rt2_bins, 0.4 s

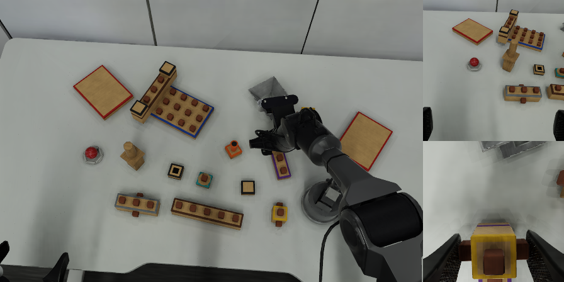R 434 -133 35, 26 8 -96, 27 -96 0, 53. L 104 285 244, 85 -12 -52, -10 -99 6, 100. Camera 28 -14 943, 40 4 -92, 9 -100 0

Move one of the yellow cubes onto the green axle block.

0 121 138 157 141 131 121 225 146 133 137 165 149 101 124
